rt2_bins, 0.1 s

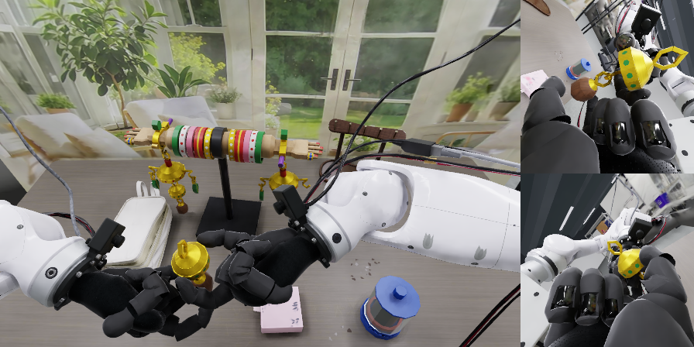R 268 67 375, 27 96 7, 95 -28 12, 43, tips -26 -124 209, -13 -173 204, -10 -117 108, 4 -115 106, 15 -113 97. L 274 77 297, 60 -70 -39, -78 -63 -7, 48, tips -28 130 200, -12 177 193, -8 129 111, 4 125 96, 20 119 86. Camera 87 -21 690, 73 2 -68, 2 -100 -1

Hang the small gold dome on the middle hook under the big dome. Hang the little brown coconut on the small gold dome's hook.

0 128 128 128 128 128 128 165 128 128 128 128 128 128 128 128 128 128 128 128 128 128 128 128 128 128 128 128 128 118 128 128 128 128 128 128 128 128 128 128 128 128 128 128 128
